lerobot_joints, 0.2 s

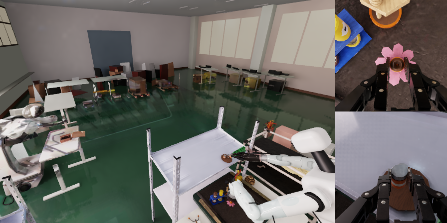R joints 65 -55 -55 82 30 11 -71, 664 -43 372, 81 52 -27, 56 -83 7, 23. L joints -67 53 44 -71 -68 -68 126, 444 165 109, 25 -38 -89, -80 -59 3, 21. Camera -117 1122 1421, 79 -45 -42, -49 -87 0
{"right_j1.pos": 65.0, "right_j2.pos": -55.3, "right_j3.pos": -54.6, "right_j4.pos": 82.1, "right_j5.pos": 30.2, "right_j6.pos": 11.2, "right_j7.pos": -70.6, "right_grip.pos": 24, "left_j1.pos": -67.4, "left_j2.pos": 53.4, "left_j3.pos": 43.6, "left_j4.pos": -71.5, "left_j5.pos": -68.1, "left_j6.pos": -68.3, "left_j7.pos": 126.2, "left_grip.pos": 22}

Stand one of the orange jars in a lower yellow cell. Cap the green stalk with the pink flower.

{"right_j1.pos": 62.6, "right_j2.pos": -50.0, "right_j3.pos": -57.5, "right_j4.pos": 81.2, "right_j5.pos": 32.5, "right_j6.pos": 2.2, "right_j7.pos": -70.1, "right_grip.pos": 0, "left_j1.pos": -76.4, "left_j2.pos": 55.1, "left_j3.pos": 45.5, "left_j4.pos": -80.2, "left_j5.pos": -64.8, "left_j6.pos": -79.5, "left_j7.pos": 111.8, "left_grip.pos": 0}
